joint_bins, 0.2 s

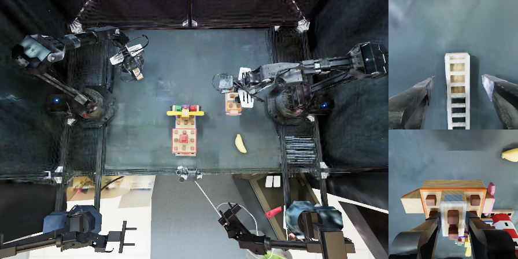R joints 3 -23 31 -1 66 6, -17 -178 188, 1 27 -96, -100 3 0, 31. L joints 54 -1 40 -21 61 127, 171 265 50, -31 -17 -94, -47 88 0, 54. Camera -310 -5 1035, 19 -1 -98, -1 -100 1

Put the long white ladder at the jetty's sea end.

128 129 127 128 129 128 77 127 131 130 127 124 128 213
